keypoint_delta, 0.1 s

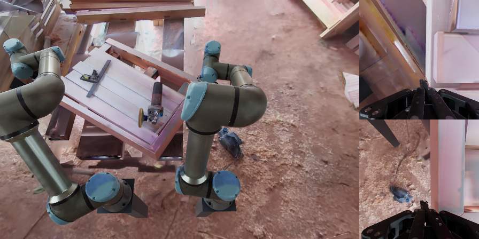R 169 954 756, 2 100 1, -84 1 55, 1. L -767 961 764, 0 100 0, 85 0 -53, 0. Camera 1048, 1 87 50, 100 -1 0

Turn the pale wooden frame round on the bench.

R495503502498500501505500497 L500499499503501499496501503
